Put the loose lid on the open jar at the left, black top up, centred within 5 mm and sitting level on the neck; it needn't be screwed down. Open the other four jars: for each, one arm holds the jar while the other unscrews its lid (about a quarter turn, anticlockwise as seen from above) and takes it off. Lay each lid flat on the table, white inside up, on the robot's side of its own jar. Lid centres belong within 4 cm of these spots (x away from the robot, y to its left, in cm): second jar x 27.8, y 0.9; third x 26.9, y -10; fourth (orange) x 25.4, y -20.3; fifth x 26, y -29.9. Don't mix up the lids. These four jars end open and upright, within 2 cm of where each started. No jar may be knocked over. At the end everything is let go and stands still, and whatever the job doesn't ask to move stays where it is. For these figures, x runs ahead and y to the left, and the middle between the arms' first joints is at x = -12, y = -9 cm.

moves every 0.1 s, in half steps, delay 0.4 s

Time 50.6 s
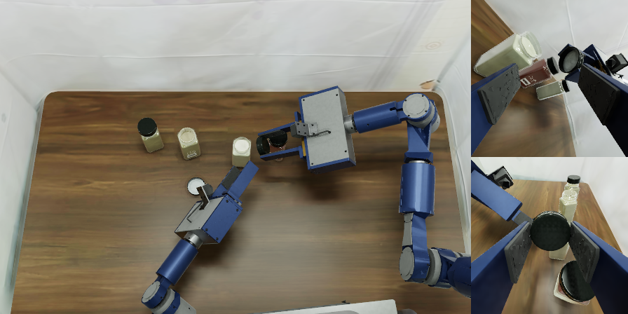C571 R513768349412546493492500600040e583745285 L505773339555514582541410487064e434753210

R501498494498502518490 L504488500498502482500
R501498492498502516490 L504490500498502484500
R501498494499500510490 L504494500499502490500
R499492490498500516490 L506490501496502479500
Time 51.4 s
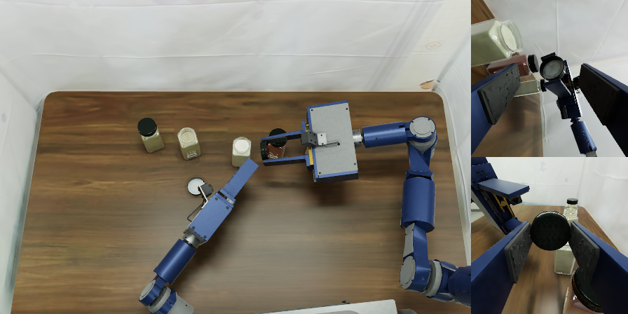C571 R514767346402521493493501600040e584748281 L507767338560500580513401489064e434754211

hold
hold
hold
hold
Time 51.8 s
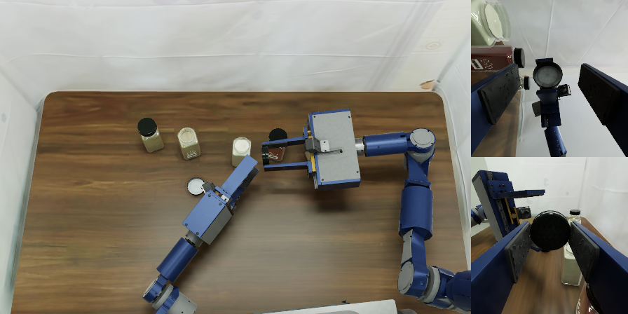C571 R514765343401511493493501600040e583749278 L509764339561489578491401492064e436754214

L507500509
L516500518
L518496520
L518496520
L514498518
L511496513
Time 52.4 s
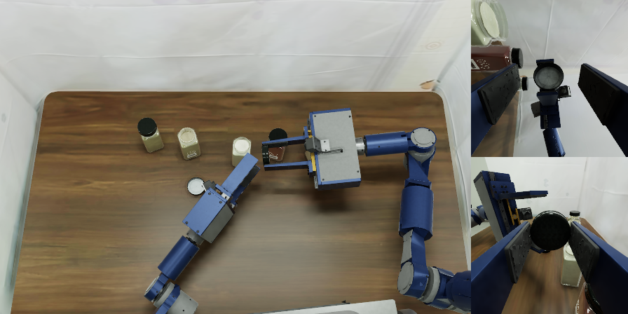C571 R514764343401511493493501600040e583749278 L510764340561488578490401493064e436754215

L505498507500500500460
L502500502500500500460
L500500500500500500460
L500500500500500500460
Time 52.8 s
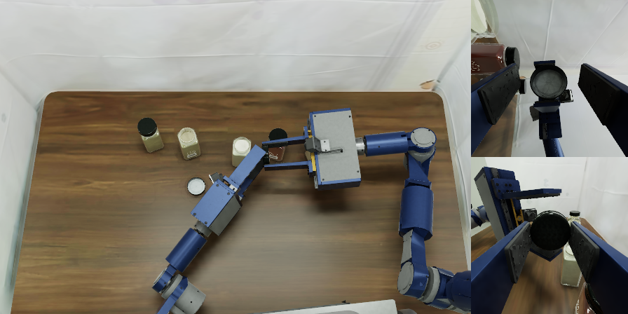C571 R514764343401511493493501600040e583749278 L513763344561488578490401493064e439754218

L500500500500500500460
L500500500500500500460
R500500500500500500522
R500500500500500500522
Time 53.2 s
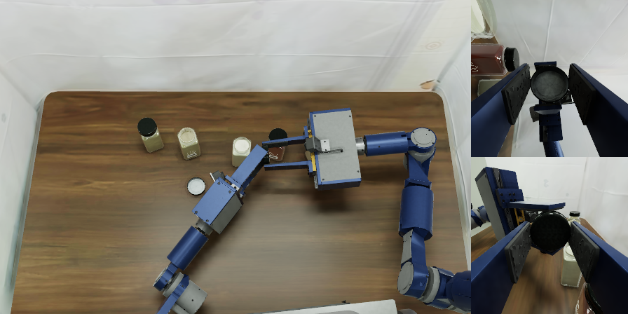C571 R514764343401511493493501600040e583749278 L514763344561488578490401493040e440754219

R508500499500500500515 L492506497499502512490
R516498500 L482512496499502526490
R512498501 L484520494498500534490
R508500503 L487524493498500538490
R508500503493508491500 L491526493500502538490
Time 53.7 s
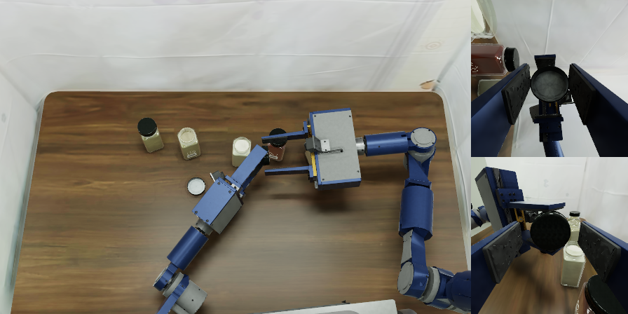C571 R514764342401511493493501600061e583749278 L514763344562490578492401493040e439754219

R508502503486516484500 L491526493500502538490
R504504502482520482500 L493524493498500538490
R504504504480524482500 L493526493498500538490
R504502504480524480500 L493526493500502538490
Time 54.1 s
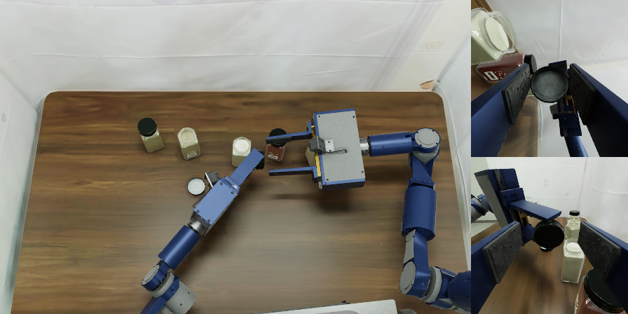C571 R516764343401512494494503600061e583749277 L511768343563506578517402494040e429756219

R504504502480522480500 L492524495500502540490
R504504502480522480500 L494524495498502538490
R504504504480522480500 L494524495498502538490e516500520
R503502506482522480500 L492526497498500538490e540502500
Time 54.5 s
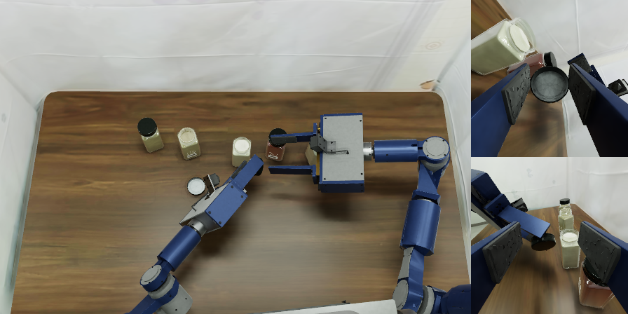C571 R518764344403525507511517598061e579751270 L509773342559524577543410496040e419757225

R504504504480524480500 L496524496496500536490
R502502504480522480500 L496524496498500536490
R502504504480522480500 L496522498500500536490e559498490
R504504504480522480500 L496524496500500538490e573496479
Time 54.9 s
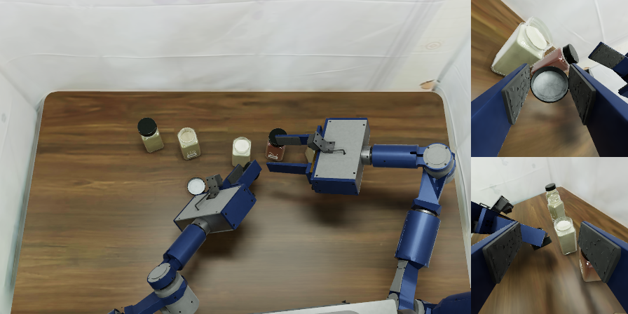C571 R519765345411541517531528591061e574750264 L507779341550541576568427495040e417757233

R502502504480522480500 L497526494496500536490
R502502504480522480500 L496524496498500538490
R502502504480522480500 L496522498498500538490e572486485
R503502506480522480500 L496522500498502538490e579482476
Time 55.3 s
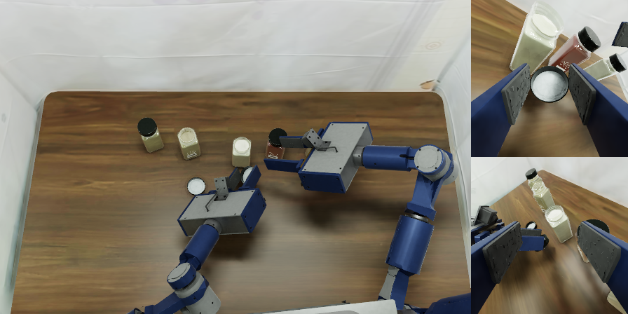C571 R519767345422558524550536579061e568748262 L507784340536554576586449495040e427757234

R503500506480522480500 L496526496498500536490
R502500504480522480500 L496524498498500534490
R502502504480522480500 L498522500499500530490e555480494
R502502504480522480500 L500518502500500516490e546482479
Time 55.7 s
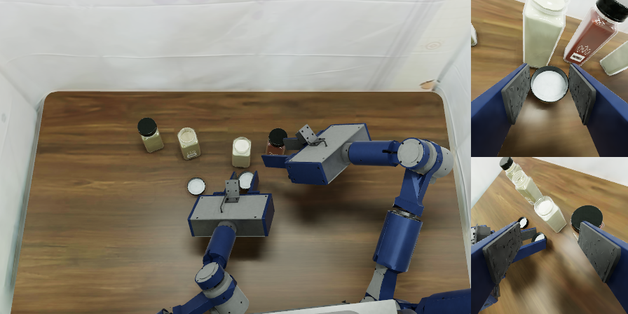C571 R520768346436573525568538563061e562744264 L506790339520564575597476495040e440755233

R502502504480522480500 L502518496
R501502506480522480500 L498512498
R501502506480522480500 L500508500
R502500504480522480500 L500504500500500500521e522490478
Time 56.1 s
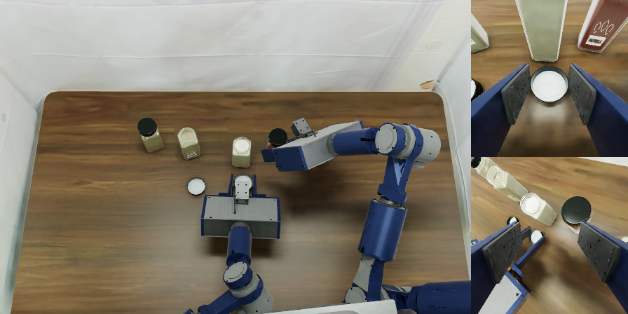C571 R521768347453585523583535544061e556739269 L505795339504567574600499495040e450751232

R502500504480522480500 L500500500500500500521e527488475
R501502506480522480500 L503492494500500500514
R501500506480522480500 L505480494
R501500506480522480500 L512480497
